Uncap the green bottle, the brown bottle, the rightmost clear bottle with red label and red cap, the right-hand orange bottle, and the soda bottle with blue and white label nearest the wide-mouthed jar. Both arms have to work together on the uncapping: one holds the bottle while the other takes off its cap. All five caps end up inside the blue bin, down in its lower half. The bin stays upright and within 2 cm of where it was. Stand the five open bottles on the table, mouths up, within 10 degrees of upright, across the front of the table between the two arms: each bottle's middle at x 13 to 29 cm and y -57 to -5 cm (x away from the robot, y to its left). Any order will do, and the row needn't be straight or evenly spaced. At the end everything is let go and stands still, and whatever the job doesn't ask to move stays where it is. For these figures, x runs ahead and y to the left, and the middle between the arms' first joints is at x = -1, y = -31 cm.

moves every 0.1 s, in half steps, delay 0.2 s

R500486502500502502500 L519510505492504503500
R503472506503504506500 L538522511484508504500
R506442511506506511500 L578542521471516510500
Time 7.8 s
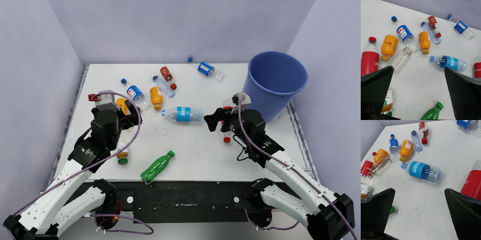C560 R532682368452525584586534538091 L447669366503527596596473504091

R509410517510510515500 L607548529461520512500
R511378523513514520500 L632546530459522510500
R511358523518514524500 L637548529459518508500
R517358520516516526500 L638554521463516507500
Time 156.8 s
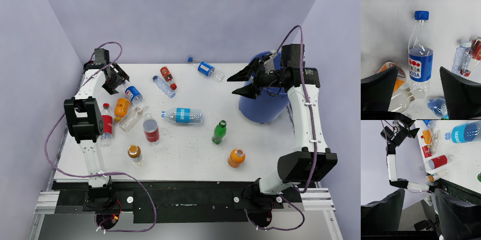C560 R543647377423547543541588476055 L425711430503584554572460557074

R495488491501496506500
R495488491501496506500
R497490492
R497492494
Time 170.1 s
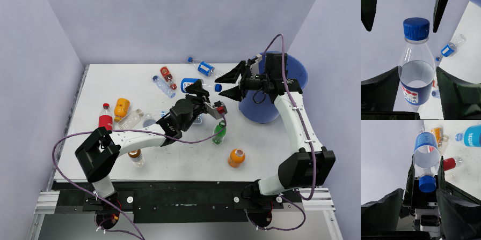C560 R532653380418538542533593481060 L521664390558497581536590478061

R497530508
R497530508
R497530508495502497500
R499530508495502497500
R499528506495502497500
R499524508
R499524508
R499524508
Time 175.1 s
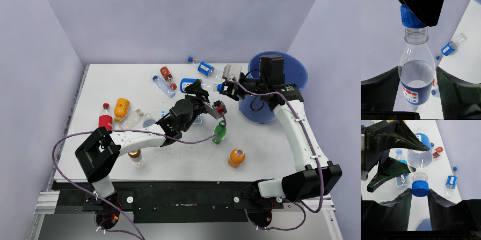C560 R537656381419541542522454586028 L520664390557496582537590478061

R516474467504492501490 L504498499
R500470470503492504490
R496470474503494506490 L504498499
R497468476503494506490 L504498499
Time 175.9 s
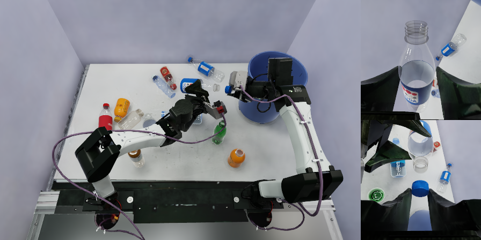C560 R542657380420543542518450585028 L520664390557496582537590478061

R495464479503496508490
R497466480503496508490
R497466480503496508490
R495466480503496508490
R495466479503496508490
R495466479503496508490
R495466480503496508490
R495466480503496508490
R495466480503496508490
R497466480503496508490
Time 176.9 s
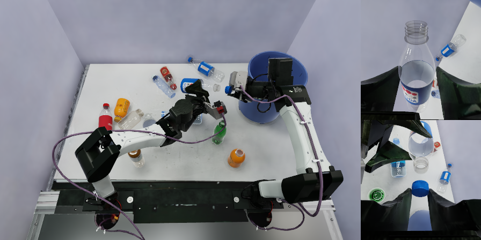C560 R542657379420543542518450585028 L521664390558496582537590478061

R495466480503496508490
R495468480503496506490
R497470482503498506490
R498472484
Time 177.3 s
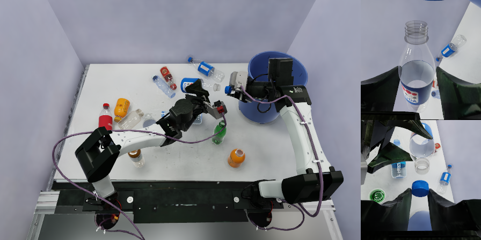C560 R542656379419542541517450585028 L521664390558496582538590478061

R498472486
R498472486
R498474486
R498474486
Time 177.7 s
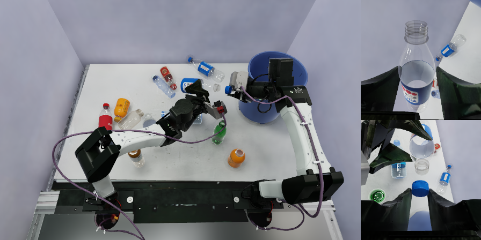C560 R542656379419542542517450585028 L521664390558496582537590478061

R515470494492510503490 L497500494
R533466501482522503490 L495502491495500497490
R566462521462550503490 L491502479491500491490
R595476539442574502490 L488502469488500486490
R619498556426596505490 L489498455485502478490
R634512560420610507490 L488496443482504472490
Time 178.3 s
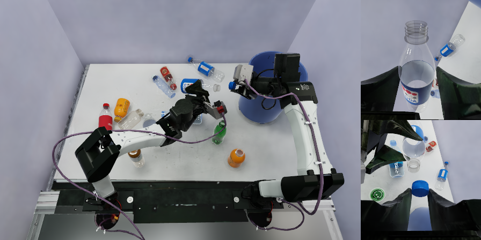C560 R548648382425544550530456585028 L521664390558497581539589475061

R644528560423620509490 L485504438481504464490
R650534559427624511490 L483512436478504457490
R649554555433626512490 L478524434474504445490
R649570553439628513490 L476522431472504433490
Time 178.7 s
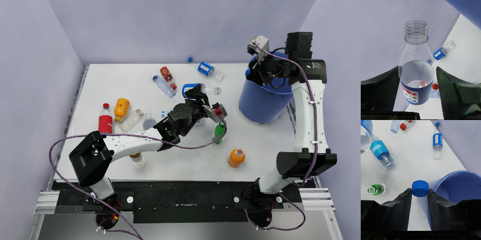C560 R566649394453561564571483569028 L521663381561496579549581467061

R635600541439620513490 L471524427468506420490
R624614533441612512490 L469522422465508410490
R603628530447598512490 L474524417461510411490
R587636526453588513490 L482526414459514415490
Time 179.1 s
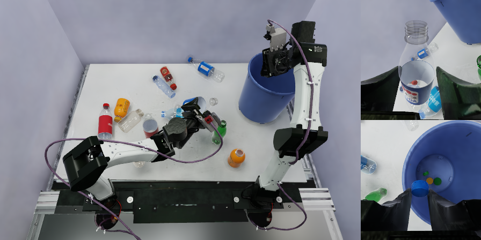C560 R585662404484578560597502524028 L519671370562492578566559454061

R564640509463570507490 L492530416459514427490
R550646495468554505490 L499536423460516435490
R533646479469534498490 L506546445462512447490
R527630474477522493490 L511554462467510452490
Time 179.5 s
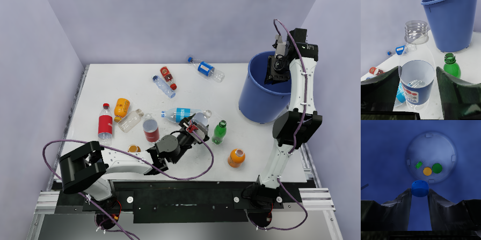C560 R594686406496591542599509490028 L520678357564488576576526440061

R524608484482514490490 L507566481475504467490
R521600491484510490490 L502582488481502481490
R520584497488506490490 L493574491488500488490
R518590497487506492490 L489554494494500489490
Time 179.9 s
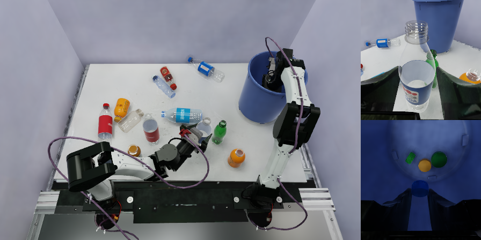C560 R595706402499596527598506483028 L523686353565488575576505435061

R515588490483506492490 L487536494499500490490
R514578486485506492490 L487530494499498492490
R512558488489504494490 L485524494499498494490
R510544488491504493490 L485522494
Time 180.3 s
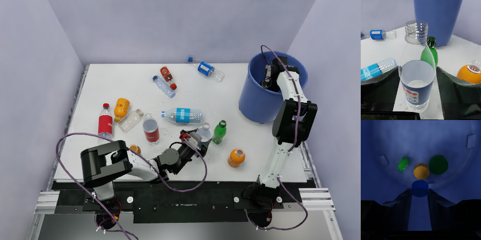C560 R596718401500598522598504482028 L523693353565487575576502435061

R511528490493504495490 L485520494
R509522491493504495490 L485518494
R508518487491504495490 L485518494
R508516487491504495490 L485520494
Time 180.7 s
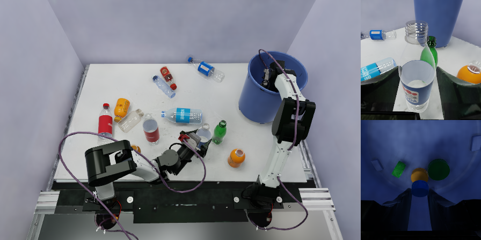C560 R597721402501598522598503482028 L523693353565486575576501435061

R508516487491504495490 L485522494
R508516487491504495490 L487520496
R508514487491504495490 L493510497
R508514487491504495490 L495508497
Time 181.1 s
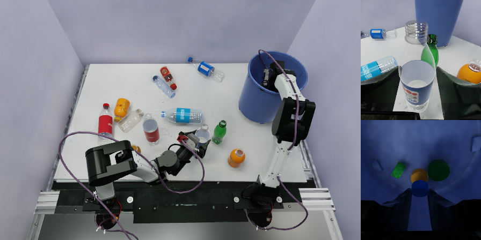C560 R597721402501598522598503482028 L522694353564486575576500435061

R506514487491504495490 L495508497
R506514487491504495490 L497510496
R506512487491504495490 L496508499
R506512487491504495490 L496508499
R506512487493504495490 L496508499
R506512487493504497490 L496508499
R506512487493504497490 L496508499
R506512485492504497490 L496508499
R506512485492504497490 L498508498
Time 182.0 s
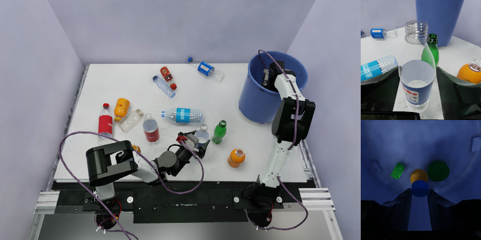C560 R597722402502598522598502482028 L521694353564485575576500435061

R506512485492504497490 L498508498
R506510485492504497490 L500508500
R506512485492504497490 L500508500
R506512485492504497490 L500508500
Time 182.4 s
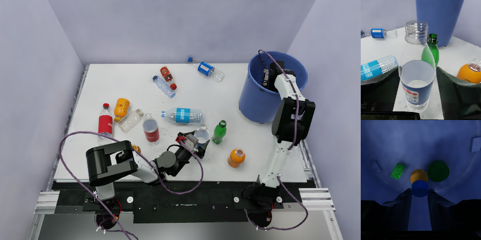C560 R597722402502598522598502482028 L521694353564485575576499435061

R506512485492504497490 L500508500
R506512485492504497490 L500508500
R506512485492504497490 L500508500
R506510485492504497490 L500508500
R504510485492504497490 L500508500
R502506488494502499490 L500508500
R503502490 L500508500
R501502492 L500508500
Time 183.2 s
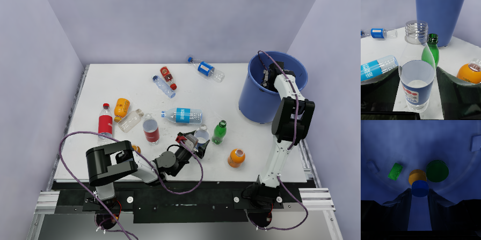C560 R597723401503598520598501481028 L521695353564485575576499435061

R501500492 L500508500
R501502492496502499522 L500504500500500502522
R501500492496502499522 L500500500500500500522
R501502492496502499521 L500500500500500500521
R501500492 L500492500
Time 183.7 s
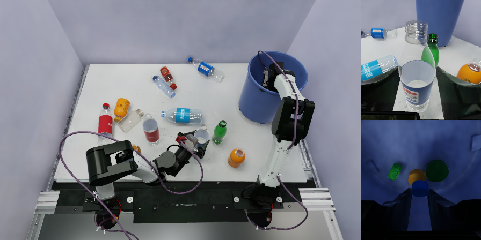C560 R598723401503598519598501481047 L521696352564486575576500435079

R500480498502502500500 L500482498
R500460502506504499500 L497480494
R501416508514504500500 L490478487501500494500
R502374516524504501500 L485472480503500493500
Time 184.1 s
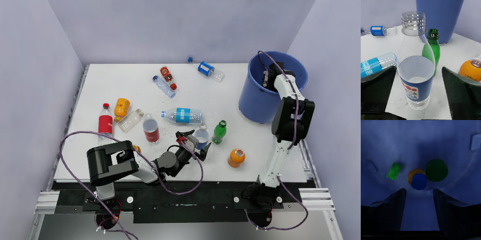C560 R598723401503598519598500481049 L521697352564488576576501435082

R504330530536504497500 L478464475503500492500
R505298538546504495500 L476450473505500489500
R504280544551502493500 L469442468504498487500
R506282542551500491500 L467442464504498487500
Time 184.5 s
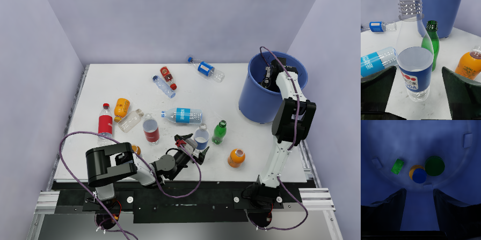C560 R598711403505596526598501480049 L518699348566490575575502434082

R503290522547500489500 L462450459505498491500
R500296500541498488500 L458460458505498495500
R494300473536498485500 L458480462509498507500
R492294457538498482500 L459496466510498515500
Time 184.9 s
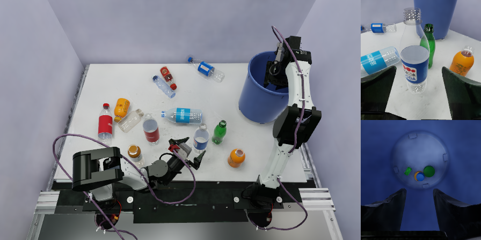C560 R600684411509588547598501480049 L513695341566489574575500433082

R488318447534496481500 L466510475513498522500
R487338439532496483500 L473516480514498524500
R490374443526498486500 L480508489513498520500
R493402449521498489500 L485500492512498514500
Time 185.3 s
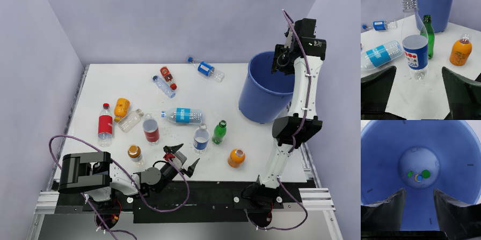C560 R599659408514578561598497480049 L508699336568494573573510433082

R495426462517498490500 L492488497509498507500
R496438474515498492500 L494480501506498499500
R495450482513498494500 L498476502505500495500
R496454484513498494500 L498472502505500493500
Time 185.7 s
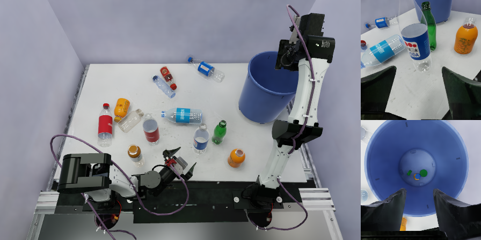C560 R598653403517575564598495480049 L506702334569498573572519433082

R497466490511498494500 L500472502505500493500
R497472494509498495500 L500470502505498493500
R497470494511498494500 L500470502505500493500
R497458496515498494500 L502470502505500491500
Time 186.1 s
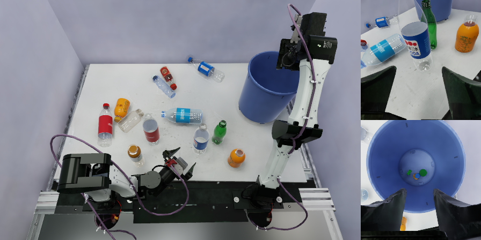C560 R598652402517576563598495480049 L506702334569498573572520433082

R497458496516498496500 L502470502505500491500
R497454496518498495500 L502470502505500491500
R497454496518498495500 L502470502505500491500
R497454496518498495500 L502470502505500491500
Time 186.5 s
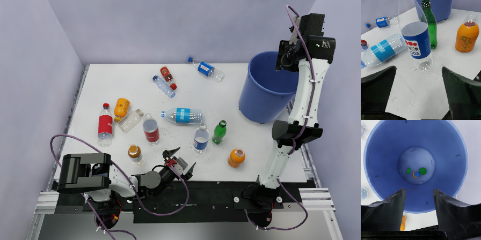C560 R598653402517576563598495480049 L506702334569498573572520433082

R497454496518498495500 L502470502503500492500
R497454494516498496500 L502470502503500492500
R497458494516498496500 L502474502503500492500
R497466496512498496500 L502482502
R497478496508498497500 L502486502
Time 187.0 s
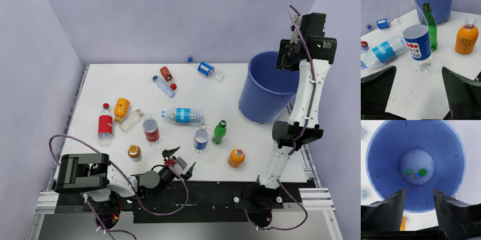C560 R598650402517573566598495480049 L505700334568496573572519433082

R498484500506498497500 L502488502
R498486500 L502488502
R498486500 L502486502
R498488500 L502486502
R498488500 L502488502
R500488500 L502486502
R500486502 L502486502
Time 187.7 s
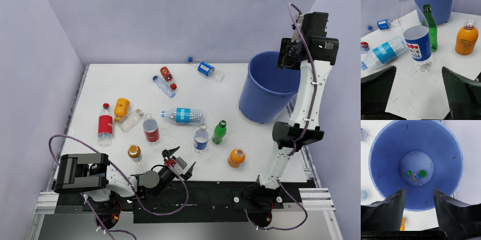C560 R598649401517573567598494481049 L505700334568496573572520433082

R498486502 L502488502
R498488502 L502488502
R500488500 L502488502
R500488502 L502488502
R500488502 L502488502
R500488502 L502488502
R500488502 L502488502
R500488500 L502490502
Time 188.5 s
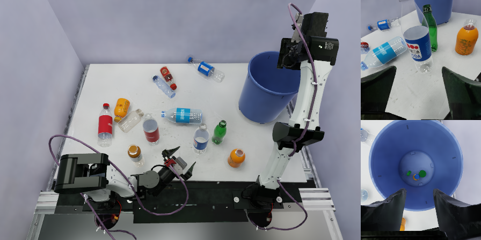C560 R598648401517572567598494481049 L505700334568496573572520433082

R500488500 L502492502
R500488502 L502492502
R500488502 L502494502
R500488502 L502494502
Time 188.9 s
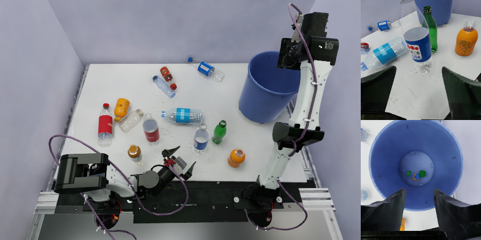C560 R598648401517572567598494481049 L505700334568495573572519434082

R500488502 L504494499
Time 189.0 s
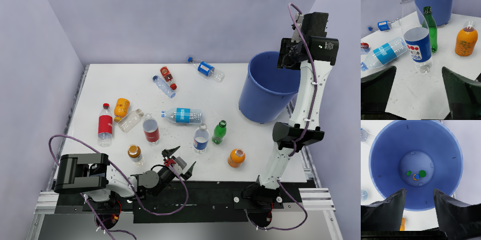C560 R598648401517572567598494481049 L505700334568495573572519434082

done
